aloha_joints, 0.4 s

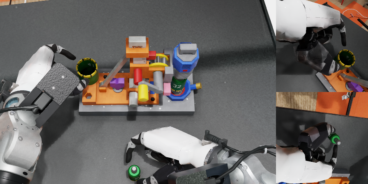R joints -19 -31 40 6 -18 0 18, 245 22 37, -25 66 -71, 93 36 1, 37, tips 11 77 184, 0 130 183, -11 82 116, -28 85 117, -46 87 119. L joints -43 33 -26 22 -1 32 -9, 438 103 96, 27 -65 -71, -92 -39 0, 49, tips 6 -70 186, -4 -136 182, -16 -83 118, -33 -83 117, -51 -87 118. Camera 94 36 769, 39 -5 -92, -14 -99 0
[-0.753, 0.573, -0.458, 0.381, -0.020, 0.552, -0.157, 0.50, 0.006, -0.070, 0.186, -0.004, -0.136, 0.182, -0.016, -0.083, 0.118, -0.033, -0.083, 0.117, -0.051, -0.087, 0.118, -0.336, -0.550, 0.692, 0.112, -0.321, -0.001, 0.308, 0.39, 0.011, 0.077, 0.184, 0.000, 0.130, 0.183, -0.011, 0.082, 0.116, -0.028, 0.085, 0.117, -0.046, 0.087, 0.119]

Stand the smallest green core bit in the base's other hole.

[-0.753, 0.573, -0.458, 0.381, -0.020, 0.552, -0.157, 0.56, 0.006, -0.070, 0.186, -0.004, -0.136, 0.182, -0.016, -0.083, 0.118, -0.033, -0.083, 0.117, -0.051, -0.087, 0.118, -0.335, -0.549, 0.697, 0.112, -0.322, -0.001, 0.306, 0.00, 0.010, 0.084, 0.183, 0.000, 0.122, 0.182, -0.011, 0.082, 0.116, -0.028, 0.085, 0.117, -0.046, 0.087, 0.119]
